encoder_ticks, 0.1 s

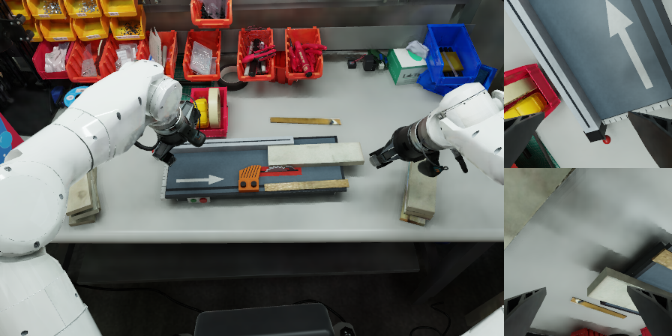R joints 62 -46 -82 -89 -71 -36 -24, 533 -321 117, 42 19 -89, -45 89 -3, 80. L joints -44 -69 56 -75 -40 -2 -55, 589 169 130, 33 -1 -94, -80 53 -29, 81. Camera -19 0 874, 57 0 -82, -5 -100 -4
2755,1525,1117,1036,1237,1644,1775,80,1550,1265,2680,1197,1597,2021,1425,81

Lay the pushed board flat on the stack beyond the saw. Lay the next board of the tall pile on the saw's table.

2722,1506,1134,1072,1183,1674,1696,81,1540,1304,2688,1183,1656,1974,1419,81
